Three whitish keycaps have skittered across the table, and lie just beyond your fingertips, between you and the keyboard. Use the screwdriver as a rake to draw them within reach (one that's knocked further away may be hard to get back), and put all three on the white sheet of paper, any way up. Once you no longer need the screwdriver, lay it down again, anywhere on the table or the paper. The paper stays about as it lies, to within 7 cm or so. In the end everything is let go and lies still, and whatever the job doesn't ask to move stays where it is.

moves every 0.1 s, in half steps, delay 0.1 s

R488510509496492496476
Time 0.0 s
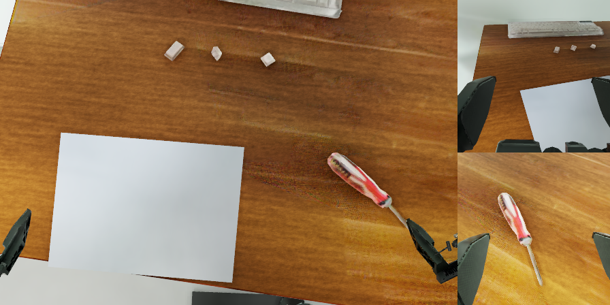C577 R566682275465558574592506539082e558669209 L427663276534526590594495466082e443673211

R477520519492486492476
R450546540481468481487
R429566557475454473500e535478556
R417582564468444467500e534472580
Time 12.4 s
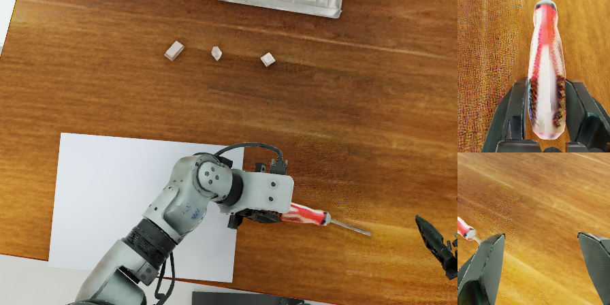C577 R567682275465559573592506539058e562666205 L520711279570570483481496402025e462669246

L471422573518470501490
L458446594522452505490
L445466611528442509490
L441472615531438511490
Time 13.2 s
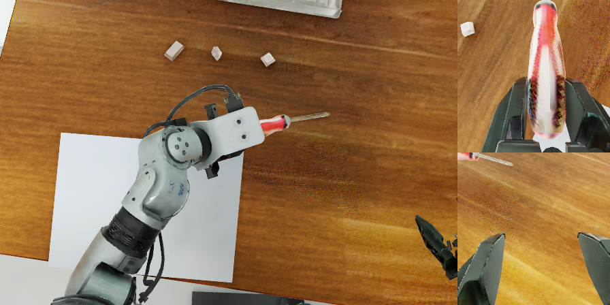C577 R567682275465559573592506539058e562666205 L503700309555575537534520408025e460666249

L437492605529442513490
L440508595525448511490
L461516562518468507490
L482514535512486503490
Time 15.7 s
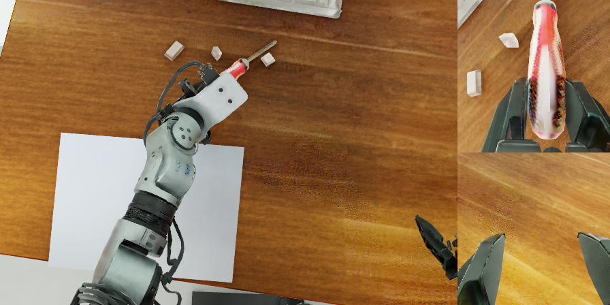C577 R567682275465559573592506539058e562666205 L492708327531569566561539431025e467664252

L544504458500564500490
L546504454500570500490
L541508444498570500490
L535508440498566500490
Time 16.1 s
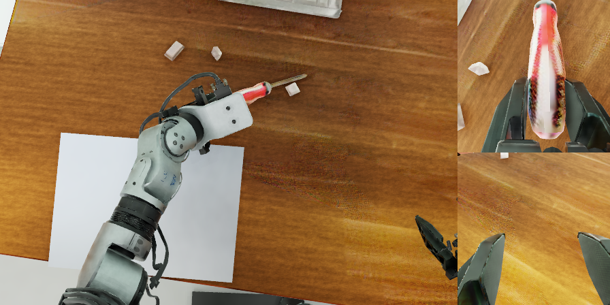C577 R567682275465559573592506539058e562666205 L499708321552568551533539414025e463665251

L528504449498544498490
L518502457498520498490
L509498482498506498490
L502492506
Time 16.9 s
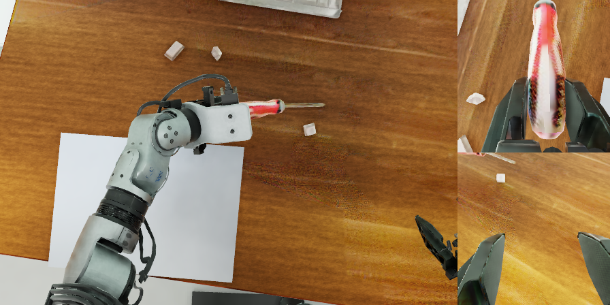C577 R567682275465559573592506539058e562666205 L501701318560569540514540410025e459663252

L376474552514436505490
L370476554514434507490
L380494548514440505490
L392514539512448505490
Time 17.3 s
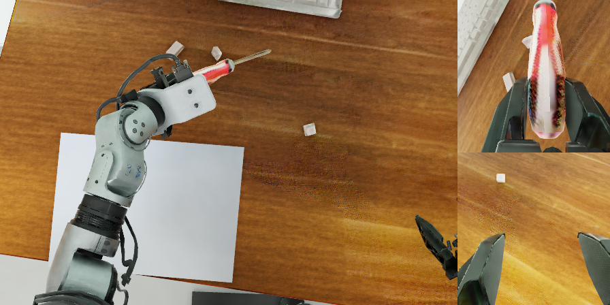C577 R567682275465559573592506539058e562666205 L481696328540566564542549423025e454664250

L429532521506466504490
L462536506500482502490
L486524501
L492512498
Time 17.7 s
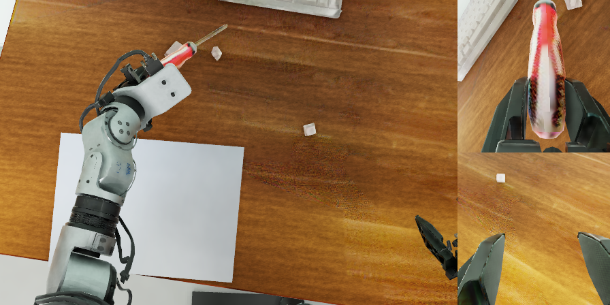C577 R567682275465559573592506539058e562666205 L470700331526564573554553434025e454664250

L494506498
hold
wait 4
L498516498
L496530498
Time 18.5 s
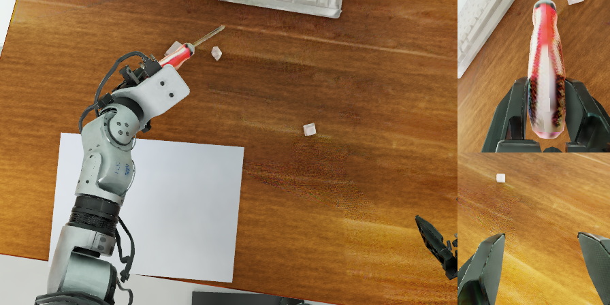C577 R567682275465559573592506539058e562666205 L469701331526564573554553435025e454664250

L496540496
L496540498
L508522494
L515508487500502500490
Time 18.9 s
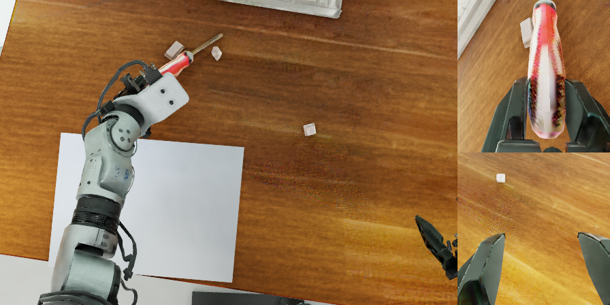C577 R567682275465559573592506539058e562666205 L468707331525564573554553435025e455664250

L537500470500522500490
L550500458500542500490
L559500445502556500490
L561500437500558500490
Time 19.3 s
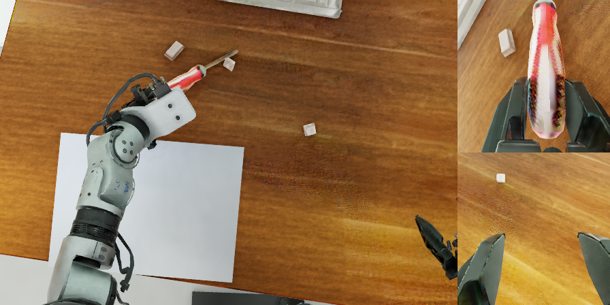C577 R567682275465559573592506539058e562666205 L474708325535564568545553428025e453667246

L559498429500538500490
L555498425500520500490
L549496428
L543494434
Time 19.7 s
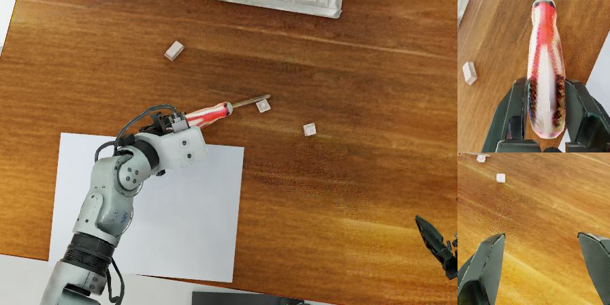C577 R567682275465559573592506539058e562666205 L484708311549564560529552420025e450671238

L532494450
L522496465
L510494490
L500492506
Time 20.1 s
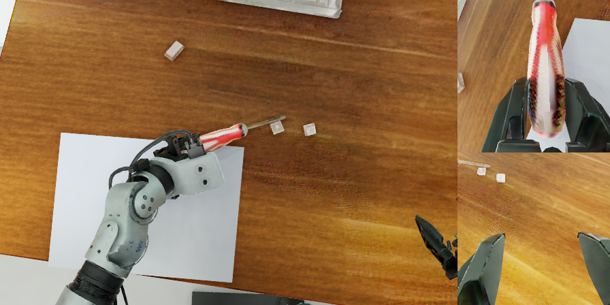C577 R567682275465559573592506539058e562666205 L489707305549563560529554421025e449673233

L481470527498496500490
L464448542496490500490
L423452558496474498490
L393466565496460498490
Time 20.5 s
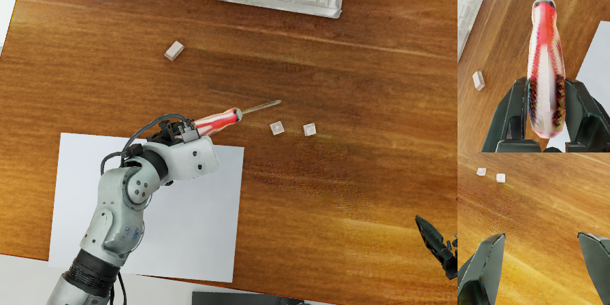C577 R567682275465559573592506539058e562666205 L484700311547563562531554422025e449672236

L367484568496450498490
L361488571496448498490
L375504564498452496490
L388520553498458496490
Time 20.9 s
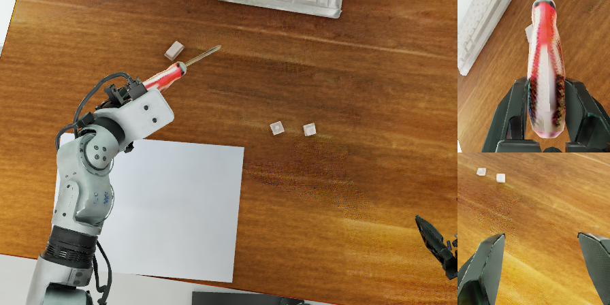C577 R567682275465559573592506539058e562666205 L460695326526563573553554435025e447667243

L431534529496474498490
L465536512496488498490
L488524501
L496508500
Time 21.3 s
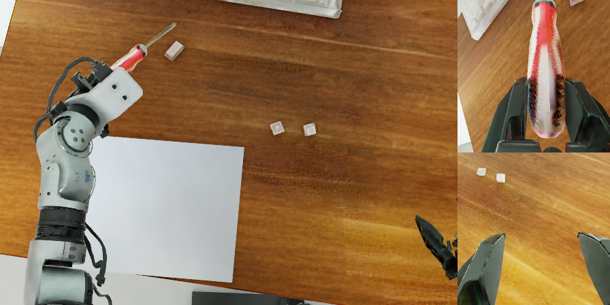C577 R567682275465559573592506539058e562666205 L451700329518564575560553440025e448664247

hold
hold
hold
L502512500500498500490
L504524498
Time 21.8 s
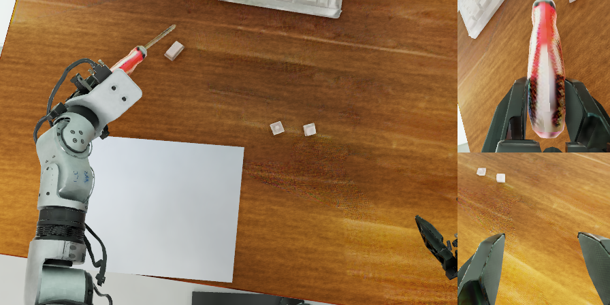C577 R567682275465559573592506539058e562666205 L451701329518564575561553440025e448664247

L506532498498496502490
L506534498
L514524491
L521512485498504504490
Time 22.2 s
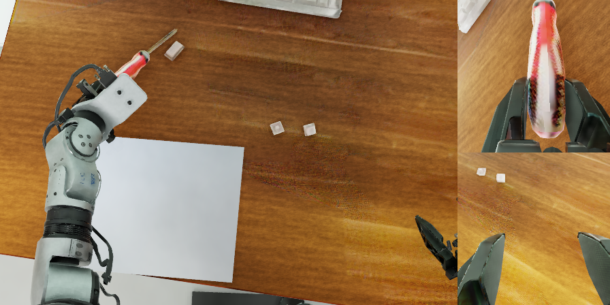C577 R567682275465559573592506539058e562666205 L452707328516565575562552441025e449665246

L545504468500526504490
L562504453500548504490
L573500440500566502490
L577496432502572500490
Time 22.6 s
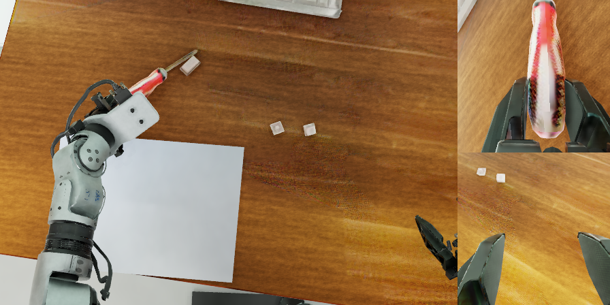C577 R567682275465559573592506539058e562666205 L459708323528565571551553432025e448668242

L570500423500552500490
L564500419500530498490
L547496440500512498490
L528494461
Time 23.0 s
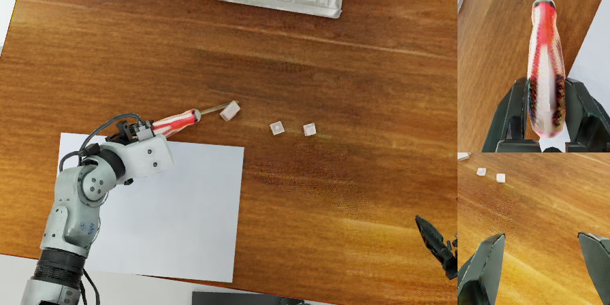C577 R567682275465559573592506539058e562666205 L471708310546565560530552420025e443670234

L511496485
L500498500
L493480516
L487464525
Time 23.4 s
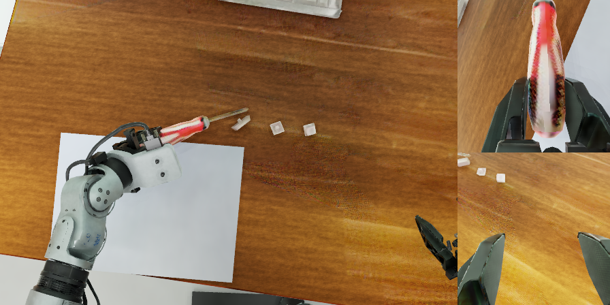C577 R567682275465559573592506539058e562666205 L473705309548564560529554421025e443670232

L485464521
L489472513
L492486504
L496494502
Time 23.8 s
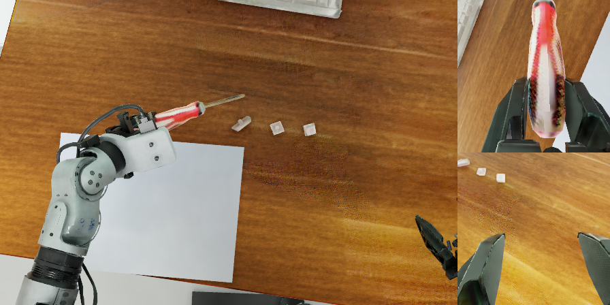C577 R567682275465559573592506539058e562666205 L472699312547565560529553420025e442669235

hold
hold
L496502498
hold
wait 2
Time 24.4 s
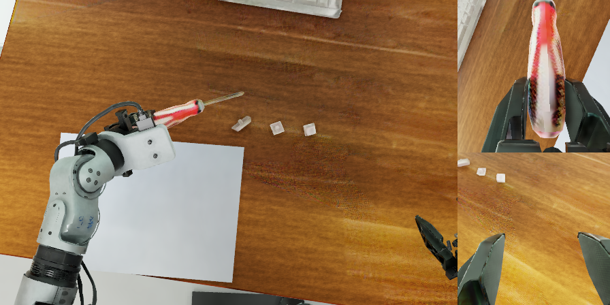C577 R567682275465559573592506539058e563666204 L471699312547564560529553420025e442669236

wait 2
Re517482483
Re535462470
R494498500e544446464
R492496504e543442470
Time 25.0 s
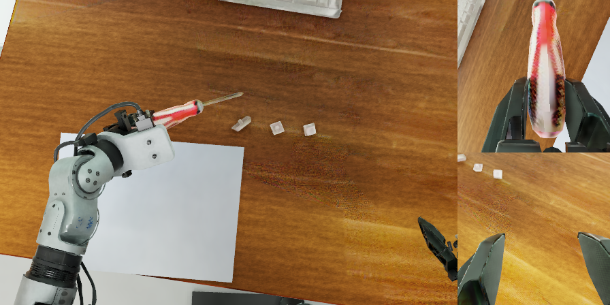C577 R567682274467560573592504539058e566662202 L471699312547565560529553420025e442669235

R498498502e545432472
Re545422476
Re543414482
R502500500500506504500e542410492
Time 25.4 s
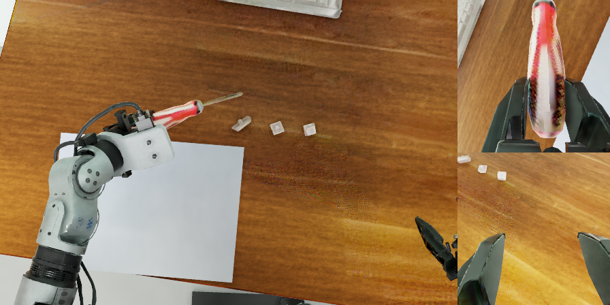C577 R567682274465559572591504541058e573652198 L471699312547565560529553420025e442669235

R504500500500506504500e536408502
R506500502500508502500e533406512
R508500502500508502500e527406525
R508500502500508502500e522406535
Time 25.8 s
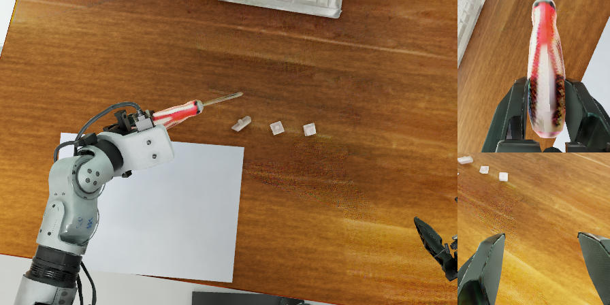C577 R566682274464559573591504542058e578639198 L471699312547565560529553420025e442669235

R510502500498508502500
R510502502498506500500
R510504500
R508506498
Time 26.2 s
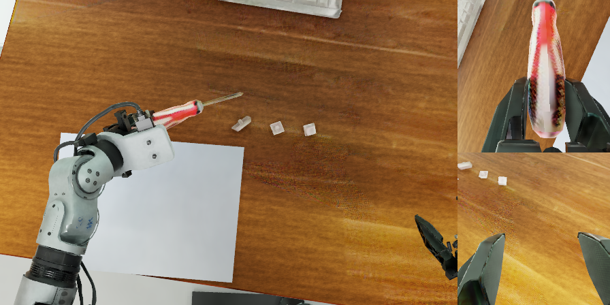C577 R566681275465558574592505539058e580631200 L471699312547565560529553420025e442669235

R504502498
hold
hold
hold
